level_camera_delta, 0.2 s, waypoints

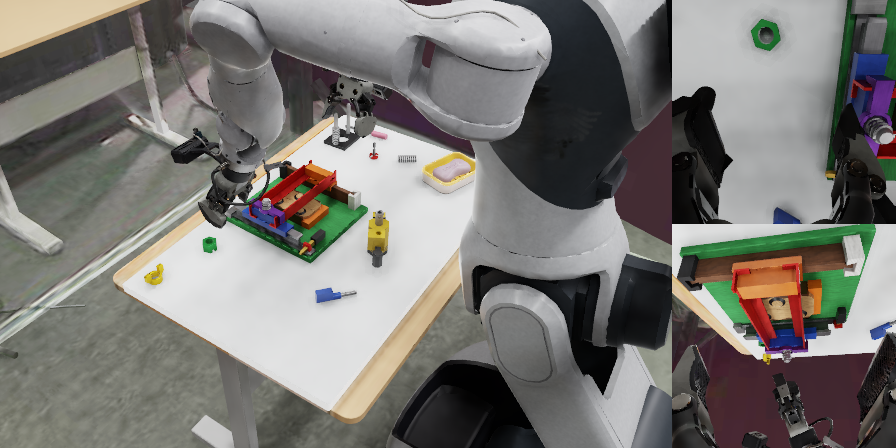R 18 718 1194, -25 93 -28, 73 -1 -68, 108. L -212 762 966, -30 93 21, 57 0 82, 74. Camera 883, 0 64 77, 100 0 0

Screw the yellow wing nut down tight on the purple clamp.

R500500500500500500501 L478510482498500498501
